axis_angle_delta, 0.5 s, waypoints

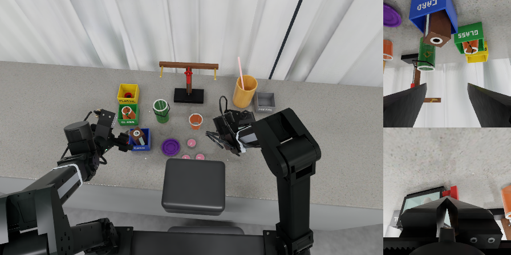R 392 -122 50, 52 -9 -85, 18 98 0, 0. L 337 264 183, 74 -23 -63, 30 95 0, 55. Camera -17 17 920, 45 1 -89, 2 -100 0

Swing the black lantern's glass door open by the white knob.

right position: -0.4 0.8 0.6; rotation: -0.23 -0.97 0.01 0.6
left position: 0.0 0.0 0.0; rotation: -0.57 0.65 -0.49 0.1; gripper: 5.6
